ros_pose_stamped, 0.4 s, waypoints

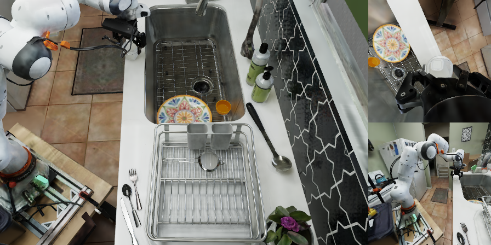R 56 634 39, 3 -17 -98, -99 -17 0, 87. Camera 752 -11 965, -27 43 -86, 84 54 0
pose: {position: {x: 0.0560, y: 0.6344, z: 0.0387}, orientation: {x: 0.762, y: -0.641, z: 0.067, w: 0.058}}
gripper: {position: 0.0866}

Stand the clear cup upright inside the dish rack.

pose: {position: {x: 0.0571, y: 0.6338, z: 0.0402}, orientation: {x: 0.761, y: -0.643, z: 0.068, w: 0.058}}
gripper: {position: 0.0349}
